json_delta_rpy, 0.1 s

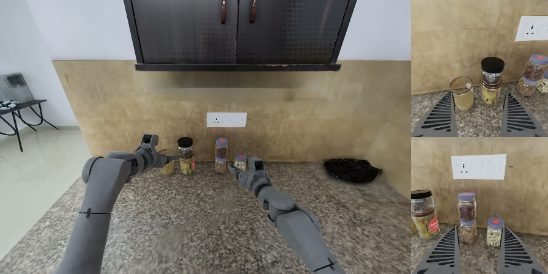R 528 -131 163, 95 16 -28, 17 -99 0, 93. L 537 217 209, 85 -16 -50, -18 -98 0, 109. Base. Camera -105 28 675, 87 1 -50, 1 -100 0

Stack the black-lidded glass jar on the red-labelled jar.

{"done": true}
